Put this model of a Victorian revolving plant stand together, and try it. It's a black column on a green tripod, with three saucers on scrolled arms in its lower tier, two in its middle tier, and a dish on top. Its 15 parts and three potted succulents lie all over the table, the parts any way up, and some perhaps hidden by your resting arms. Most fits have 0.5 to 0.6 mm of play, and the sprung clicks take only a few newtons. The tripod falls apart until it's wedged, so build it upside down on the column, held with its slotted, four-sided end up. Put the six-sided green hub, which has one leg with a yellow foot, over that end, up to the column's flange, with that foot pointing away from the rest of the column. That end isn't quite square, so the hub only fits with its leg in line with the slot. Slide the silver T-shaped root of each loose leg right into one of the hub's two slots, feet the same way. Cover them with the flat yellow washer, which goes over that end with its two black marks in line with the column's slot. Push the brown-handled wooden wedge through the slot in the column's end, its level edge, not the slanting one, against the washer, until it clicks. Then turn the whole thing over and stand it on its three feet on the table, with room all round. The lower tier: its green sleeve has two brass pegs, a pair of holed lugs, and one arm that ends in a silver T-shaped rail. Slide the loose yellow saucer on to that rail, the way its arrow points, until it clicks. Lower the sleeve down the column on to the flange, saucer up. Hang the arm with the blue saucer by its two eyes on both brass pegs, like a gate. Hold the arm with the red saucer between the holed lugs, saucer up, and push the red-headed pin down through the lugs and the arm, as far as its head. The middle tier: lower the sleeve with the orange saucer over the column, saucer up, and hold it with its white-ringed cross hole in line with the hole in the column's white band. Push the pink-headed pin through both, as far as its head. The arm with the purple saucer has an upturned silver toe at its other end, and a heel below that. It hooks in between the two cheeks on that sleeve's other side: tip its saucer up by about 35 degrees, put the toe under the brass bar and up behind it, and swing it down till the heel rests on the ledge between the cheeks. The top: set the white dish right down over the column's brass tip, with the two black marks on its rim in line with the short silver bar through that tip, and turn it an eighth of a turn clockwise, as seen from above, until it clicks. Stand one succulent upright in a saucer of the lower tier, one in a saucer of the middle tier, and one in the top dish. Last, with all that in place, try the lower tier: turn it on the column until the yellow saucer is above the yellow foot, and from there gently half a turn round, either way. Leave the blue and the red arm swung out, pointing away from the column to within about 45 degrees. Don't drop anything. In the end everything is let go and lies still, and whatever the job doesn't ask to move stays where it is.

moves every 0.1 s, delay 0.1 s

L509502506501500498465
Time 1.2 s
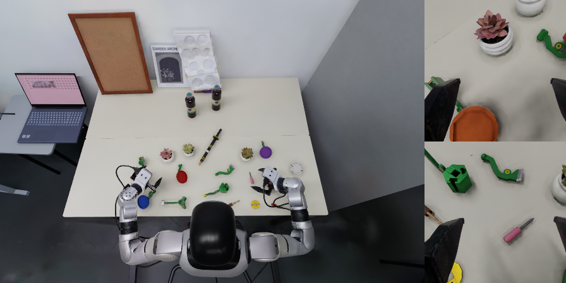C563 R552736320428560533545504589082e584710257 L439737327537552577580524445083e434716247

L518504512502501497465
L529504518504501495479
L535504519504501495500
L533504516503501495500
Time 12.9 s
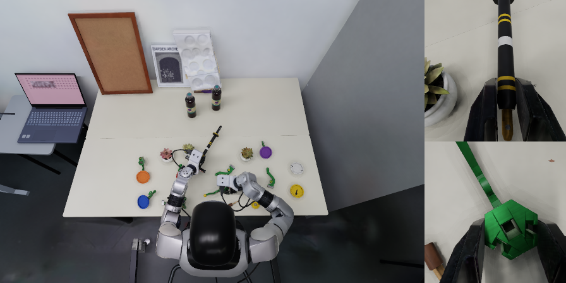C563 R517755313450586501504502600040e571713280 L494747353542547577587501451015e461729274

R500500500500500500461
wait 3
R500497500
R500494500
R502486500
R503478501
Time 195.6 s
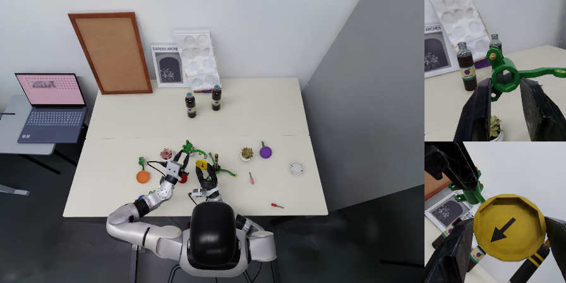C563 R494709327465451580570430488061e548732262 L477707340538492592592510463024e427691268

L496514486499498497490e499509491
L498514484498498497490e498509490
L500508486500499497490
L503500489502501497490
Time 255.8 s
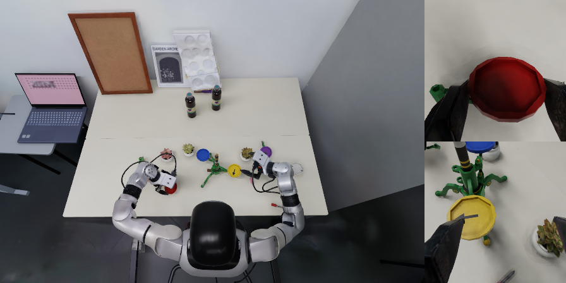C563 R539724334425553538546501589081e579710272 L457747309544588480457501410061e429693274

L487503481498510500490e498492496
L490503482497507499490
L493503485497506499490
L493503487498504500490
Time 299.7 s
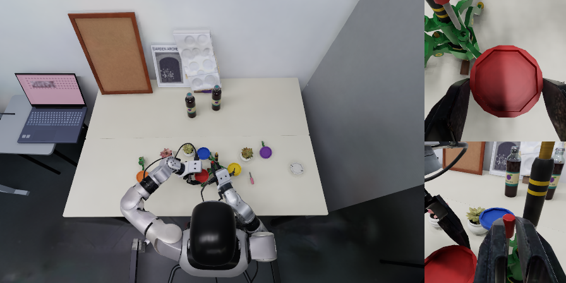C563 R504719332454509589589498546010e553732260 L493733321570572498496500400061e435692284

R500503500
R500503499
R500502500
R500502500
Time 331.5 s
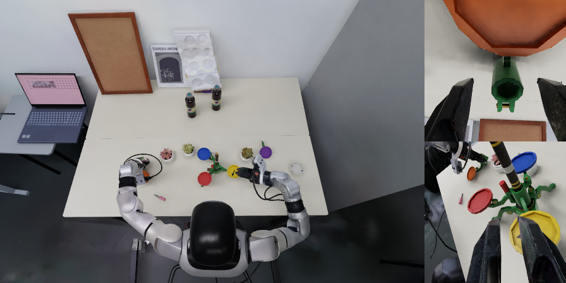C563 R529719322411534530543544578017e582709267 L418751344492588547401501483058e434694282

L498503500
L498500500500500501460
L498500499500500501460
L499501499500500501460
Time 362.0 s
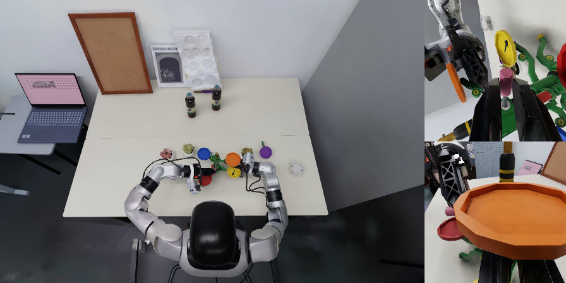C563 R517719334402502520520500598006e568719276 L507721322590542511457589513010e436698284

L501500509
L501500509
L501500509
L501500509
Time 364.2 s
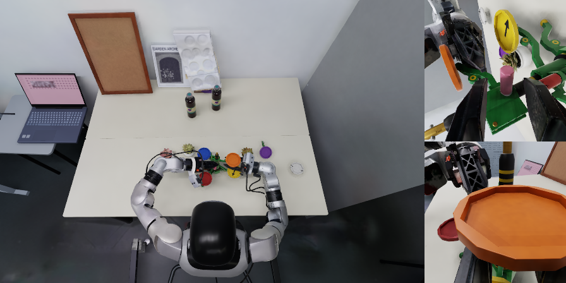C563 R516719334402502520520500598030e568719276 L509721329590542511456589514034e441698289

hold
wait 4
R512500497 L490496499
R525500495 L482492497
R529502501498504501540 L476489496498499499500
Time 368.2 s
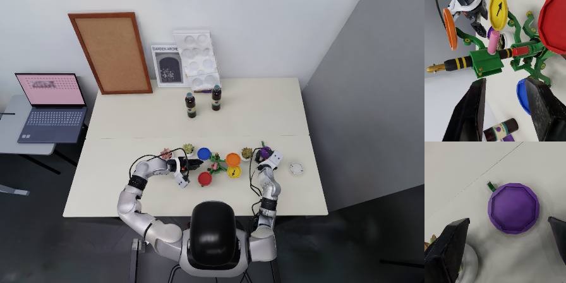C563 R568747352520556581581537454072e555728271 L493717329587545520456589491034e433692281

R499507497495505500500
R500508497495505500500
R502504498497503499500
R498501500
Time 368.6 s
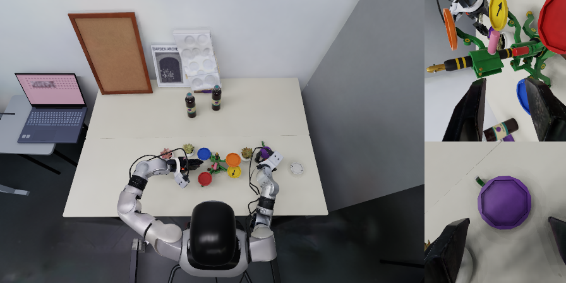C563 R569749351524561576576537447072e553728272 L493717329587545520456589491034e433692281

R497499501
R496499501
R496499501
R496499501
R496499501
R497499501
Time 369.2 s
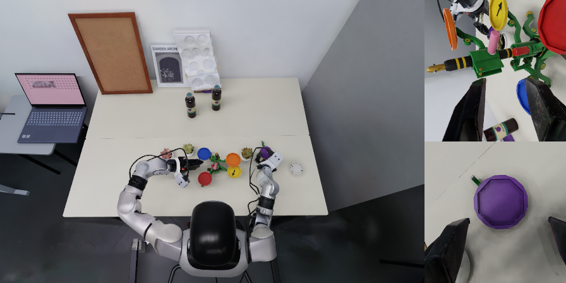C563 R569749351524561576576536447072e553728272 L493717329587545520456589491034e433692281

R498499501
hold
hold
hold
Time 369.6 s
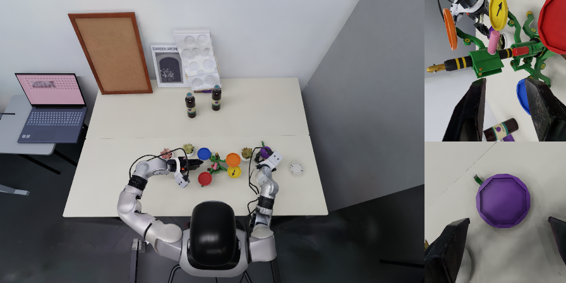C563 R568749351524561576577536447072e553728273 L493717329587545520456589491034e433692281

R501503506501500499500
R502506512502500498500
R503510515502500498500
R505511513501500497500
R505510511
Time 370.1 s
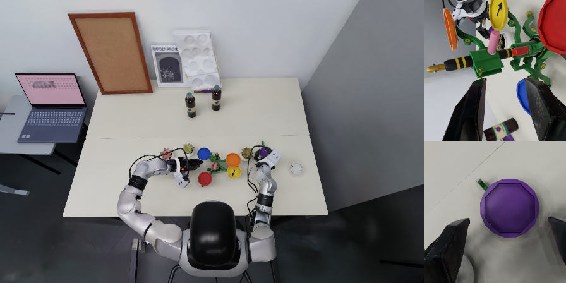C563 R569751355524559577578536448072e553727274 L493717329587545520456589491034e433692281

R505509509
R505508508
R505507508
R504505505
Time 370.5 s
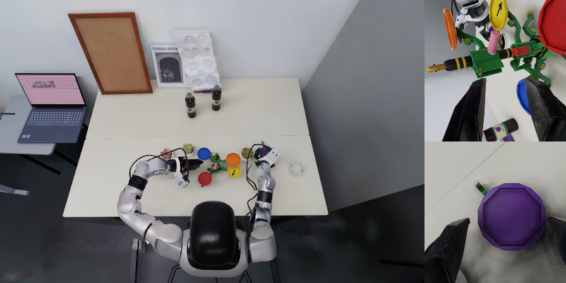C563 R569754359525558577578535449072e553726277 L493717329587545520456589491034e433692281

R503503502
R503501501500500500460
R503501500500500500460
R501500500500500500460
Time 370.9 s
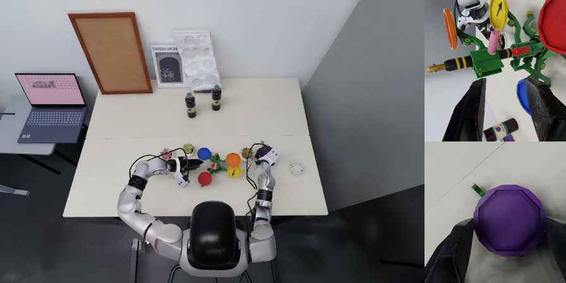C563 R570755360525558577579534449061e553725278 L493717329587545520456589491034e433692281

R501500500500500500460
R501500500500500500460
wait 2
R500497500
R500494500
R500487500
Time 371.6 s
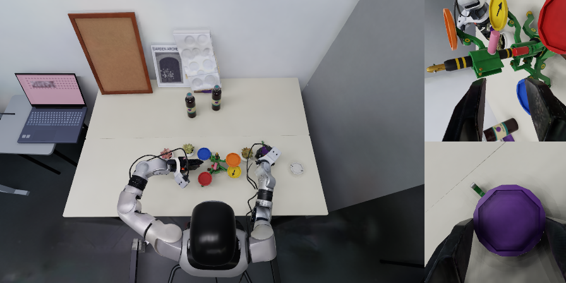C563 R570754359525559577579534449061e554725278 L493717329587545520456589491034e433692281

R500480500
R499473501
R498469501
R498479501
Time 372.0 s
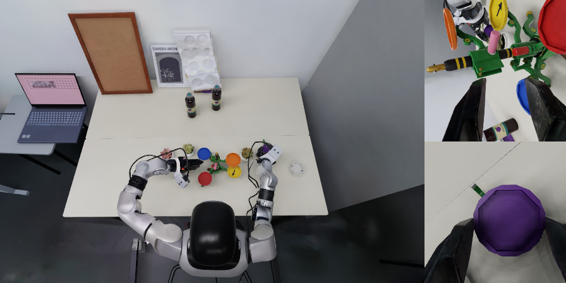C563 R571748359526559577579533448061e554724279 L493717329587545520456589491034e433692281

R499490500
R500497500
R500497501
R500497501
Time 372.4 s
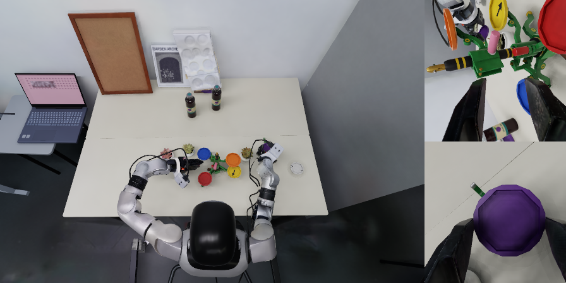C563 R571745360525558577579533449061e554724280 L493717329587545520456589491034e433692281

R499497501
R499498500
hold
hold
hold
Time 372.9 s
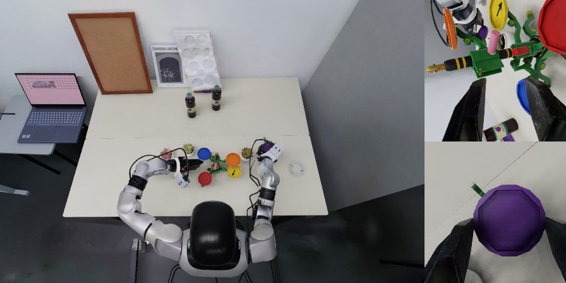C563 R570744360525558577579534449061e554724280 L493717329587545520456589491034e433692281

hold
R498496501503498498490 L502500497495500501540
R496492502505495496490 L505499494491500502540
R492486502509490493490 L508497489485500502533
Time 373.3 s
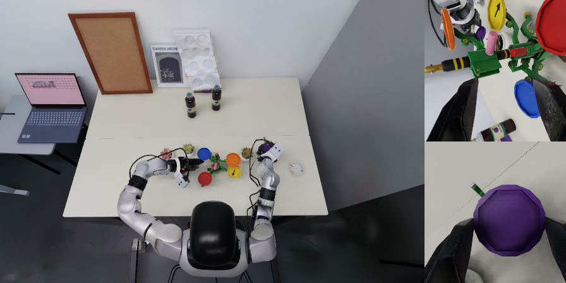C563 R570743360524557579580535450061e555724279 L493718328586547519455588487058e433692281

R490482502511488490490 L511495485481501503514
R488478501513486489490 L512494483478501503505
R487476501514485488490 L513493482477500503500
R487475499514485488490 L511493481476500504500
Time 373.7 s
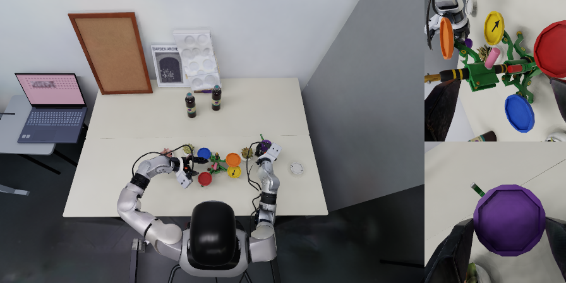C563 R567738360517544588589531467061e557725275 L495716324584554508450581469081e434689282

R486474498515485488490 L510492480476501504500
R485474496514485489490 L510491480476501504500
R486474495514486488490 L510490480476501504500
R485474494514486488490 L510490479476501504500
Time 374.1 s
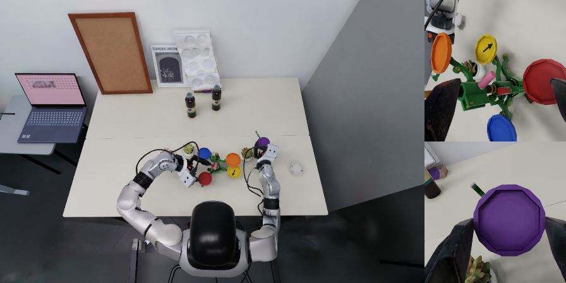C563 R562729360504528596597521490061e562726271 L498713318580560492446566448081e434686284

R486474492514486488490 L509489479476501504500
R486474491514485489490 L508488479476501505500
R487473490514485489490 L508487479476501505500
R487473488514486489490 L508486478476501506500
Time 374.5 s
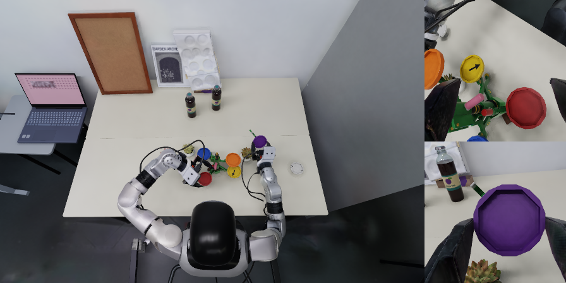C563 R555719357486511598599505514061e567725267 L501708310575560473442542431081e436683285

R487474487514486488490 L508484478476501506500
R487474486514486488490 L510480478476501507500
R488474486514486488490 L511477478477501508500
R487475484514486488490 L508485485485501506500
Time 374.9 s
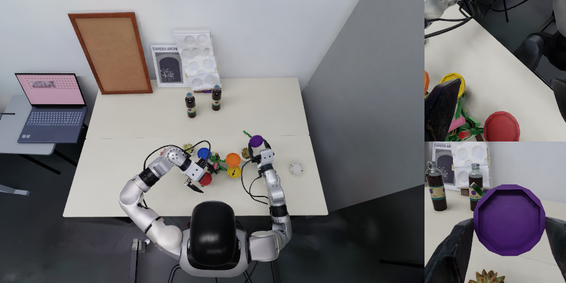C563 R550711354470500595595490530061e571723264 L503702304571557458439520423081e438680287

R488474483514486488490 L503494493492501503500
R488475482514486488490 L501500498
R489476481514487489490
R489476480514487489490
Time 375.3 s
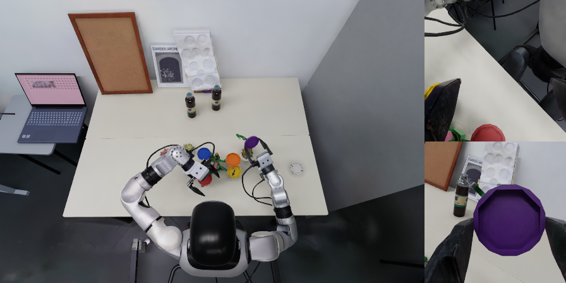C563 R542702347449491585583469547061e576719263 L504699301568555452437510423081e440678288

R490476479514487488490
R490477478514487488490
R490478478514487488490
R490477476514487488490 Le500494499
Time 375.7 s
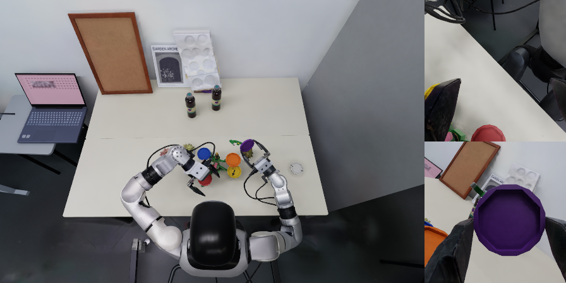C563 R536694340432487572568451555061e578716262 L504699301568555452437510423081e440677289

R490478476514488488490 Le500493498
R490478475515488488490
R491479475515488488490
R492480475515488487490
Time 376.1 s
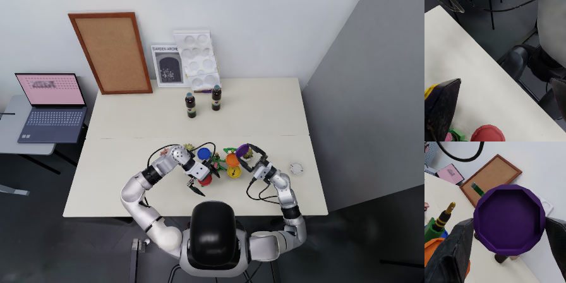C563 R531688332420488558551435557061e581713263 L504699300567556451436510424081e440676289

R492480474514488487490
R492480472514488488490
R492481471513488489490
R490486469512487489490
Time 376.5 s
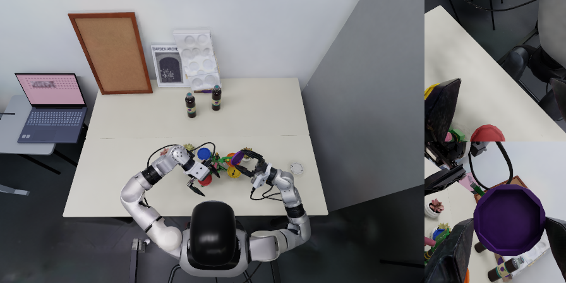C563 R525681322409495542529419552061e583709265 L504700301568555451437509423081e440676288

R489492469511487488490
R486504471510488486490
R485512474510489485490
R485524479510491484490 Le500494498
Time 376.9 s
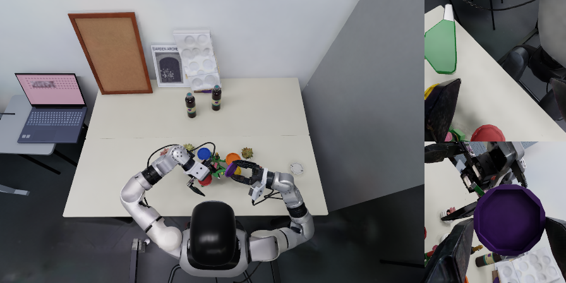C563 R518680310403508523502409542061e584706266 L504699301568555451437510423081e440676288

R486531483510493483490 Le500493498
R492523492507497488490
R495524492506498488490
R497525492506499488490
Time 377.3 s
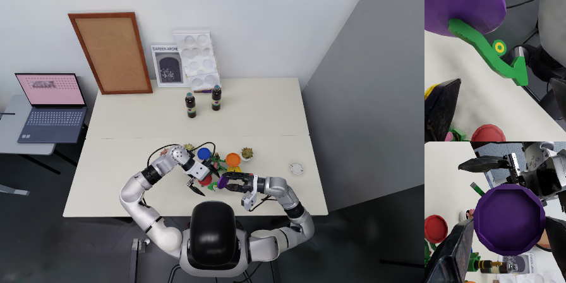C563 R513688304404522515485407534061e584705267 L504699301568555451437510423081e440674288

R498525492506499488490
R499522496505500490490
R499520500504500492490
R499518502503501493490
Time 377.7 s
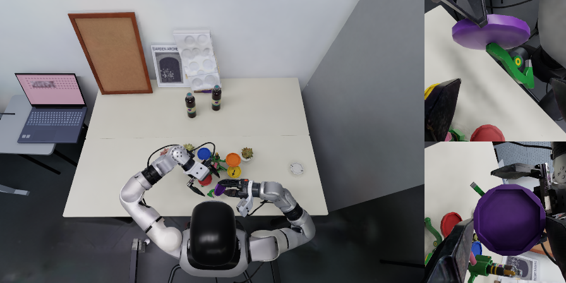C563 R511696300407534513471408526061e584705266 L504700301568555451437509423081e440675288

R499515503502501495490
R500511503502501496490
R500509504502502497490
R500508504502502497490
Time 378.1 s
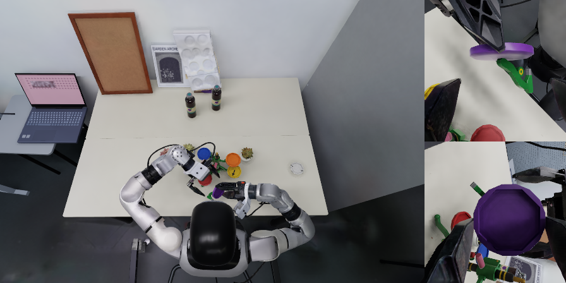C563 R510701299409540513464410523061e584705266 L504699301568555451437510423081e440674288

R500508504502502498490
R500508505501502498490
R501505505 Le501494498
R502503506 Le501494498
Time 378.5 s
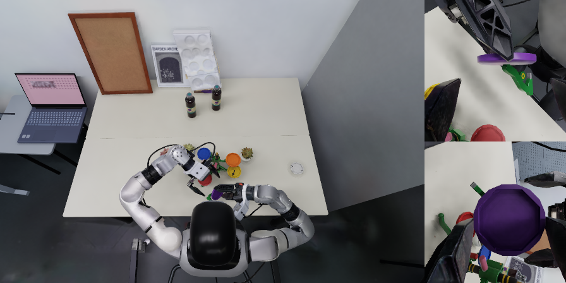C563 R509704298411543512460411520061e584706266 L504699301568556451437510423081e440674288

R503501506
R503500506
R503500507500503501490
R503500507500503501490
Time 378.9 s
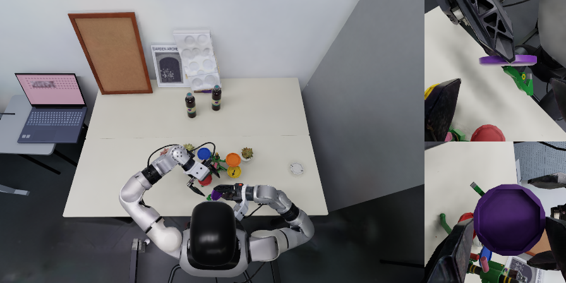C563 R509704298411543512460411520061e584706266 L504699301568555451437510423081e440673288

R503500506
R502499504
R501499502
hold
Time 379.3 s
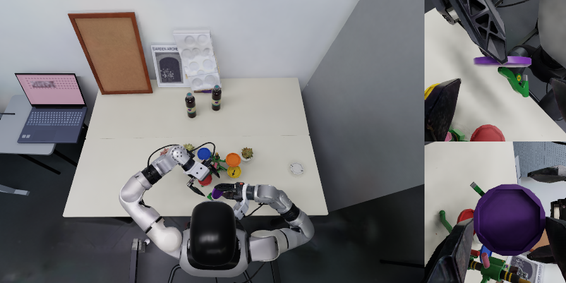C563 R509704299411543515461411521061e584706266 L504699301568555451437509423081e440673288

hold
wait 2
L505503497
L511506494
L514508491501501500500
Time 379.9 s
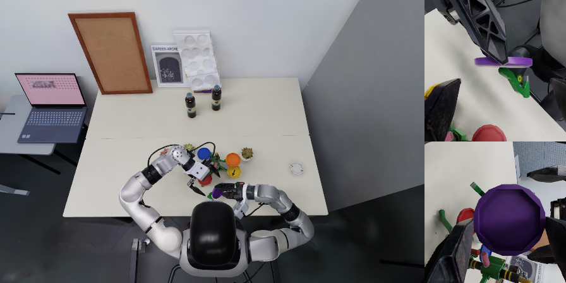C563 R509704300411543515461411521061e584706266 L506700301569555453438511422081e441673288

L513508491
L509507493
L507507494
L506507494
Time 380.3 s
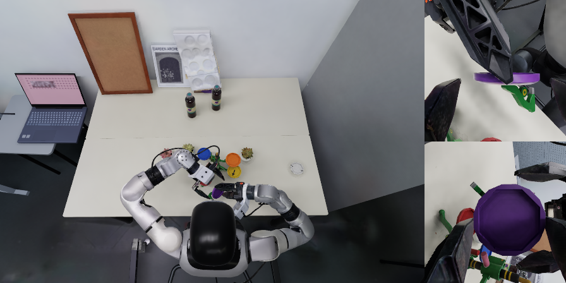C563 R509704300411543515461411521061e584706266 L509701298569555452438511423081e441673289

L505508494
L505508495
L505508495
L505508495
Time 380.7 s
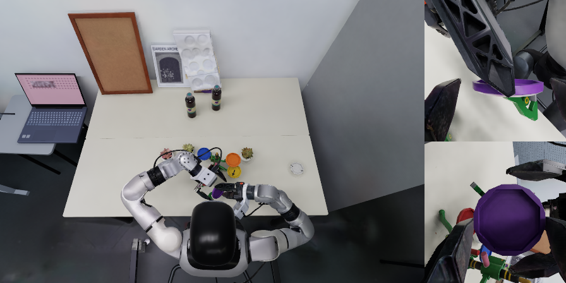C563 R509704300411543515461411521061e584706266 L511702297569555452438512423081e442673289

L503507496
L501506497
L500505497500501502460
L499505498500501502460
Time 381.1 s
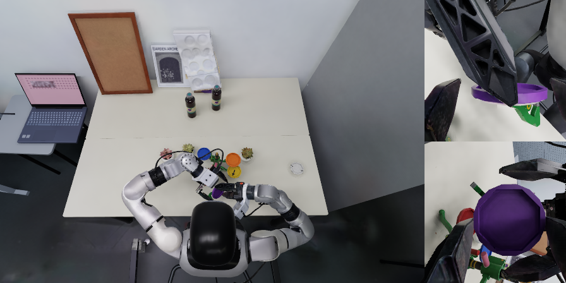C563 R509704300411543515461411521061e584706266 L512703296569555452438511423068e442673290

L499504498500501502460
L500503499500500501460
L500503499500500501460
L500503499500501501460
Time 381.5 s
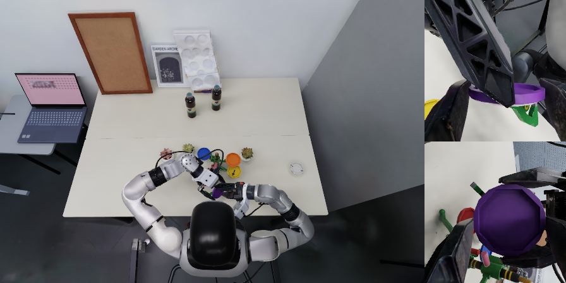C563 R510704300411543515460411521061e584706266 L512704296568555452437511423061e442673290

L500503500
L499502499
hold
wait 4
R500501500500500499522
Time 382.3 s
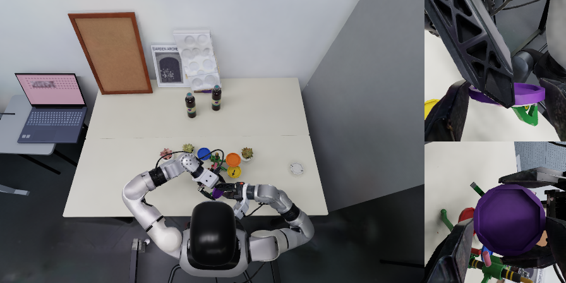C563 R510704300411544515460411522061e584706266 L512704296568555452437511423061e442673290

R501504500499500498522
R501504500499500498518
R503507500499501496500
R513502499499501496500 L501498500
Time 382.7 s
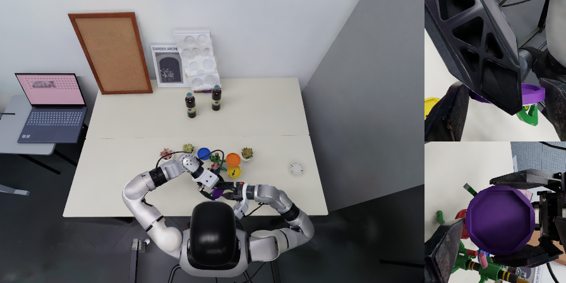C563 R509703299410542515462410521081e584706265 L512705296567557452437510423061e442674290

R523497498499501496500
R528497503497499496500 L499499505500497495490
R527499510496497497500 L496500511500494492490
R518503510497498497500 L494500519502491487490
